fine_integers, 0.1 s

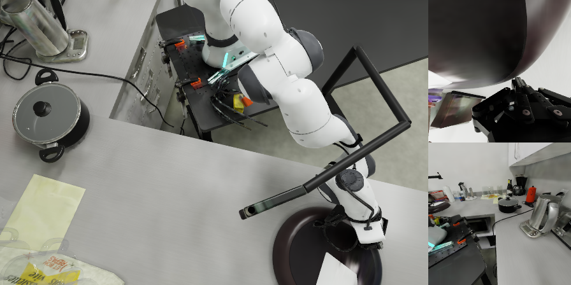R 869 194 55, 67 28 -69, -39 92 0, 0. Camera 639 -290 1005, -30 13 -95, 38 92 0
86879,19430,5468,-4659,22945,2010,0

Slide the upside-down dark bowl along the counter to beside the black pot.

85345,18487,3797,-5053,23205,2121,0
